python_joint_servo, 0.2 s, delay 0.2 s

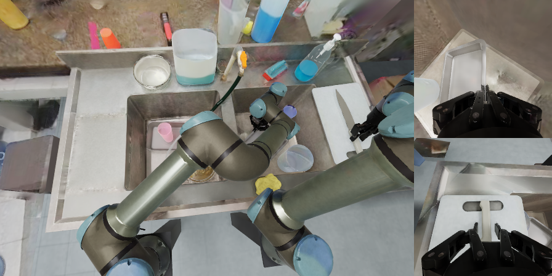R joints 34 -58 94 -114 -106 -54, 375 -696 330, -35 2 -94, -1 100 3, 46. L joints 37 -16 48 -108 -99 2, 536 -314 101, -26 11 -96, 79 60 -14, 4. Camera 188 57 1087, 31 -8 -95, -10 -99 5
right.servo_j([0.597, -1.019, 1.644, -1.983, -1.858, -0.949])
right.gripper.move(0.046)
left.servo_j([0.642, -0.285, 0.840, -1.890, -1.726, 0.033])
left.gripper.move(0.004)

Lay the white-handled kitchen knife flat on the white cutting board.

right.servo_j([0.597, -1.019, 1.642, -1.983, -1.857, -0.949])
left.servo_j([0.658, -0.183, 0.778, -1.928, -1.715, 0.048])
left.gripper.move(0.019)
